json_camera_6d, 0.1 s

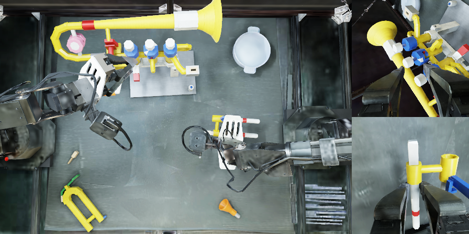R 153 53 789, -2 -17 99, 9 -98 -16, 13. L -100 -109 556, 68 -40 61, -49 38 79, 29. Camera 857, 2 -8 -100
{"right": {"position": [0.153, 0.053, 0.789], "rotation": [-0.996, -0.083, -0.032, 0.087, -0.983, -0.164], "gripper": 0.013}, "left": {"position": [-0.100, -0.109, 0.556], "rotation": [0.545, 0.836, -0.063, -0.489, 0.378, 0.786], "gripper": 0.029}}

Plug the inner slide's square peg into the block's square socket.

{"right": {"position": [0.148, 0.027, 0.763], "rotation": [-0.996, -0.053, -0.074, 0.076, -0.935, -0.347], "gripper": 0.000}, "left": {"position": [-0.100, -0.109, 0.556], "rotation": [0.545, 0.836, -0.063, -0.489, 0.378, 0.786], "gripper": 0.029}}
